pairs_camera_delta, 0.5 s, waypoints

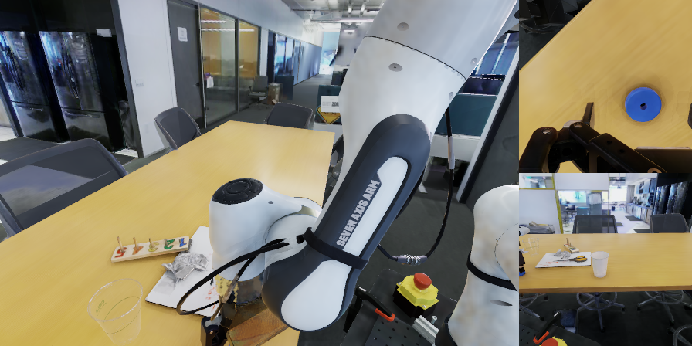R -34 331 499, -1 90 43, -85 22 -48, 87. Camera 547, 3 -90 -42

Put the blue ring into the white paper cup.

position x=-6 y=+17 z=+7 rotation rx=-0.4 ry=-0.8 rz=+0.8 grip=+1
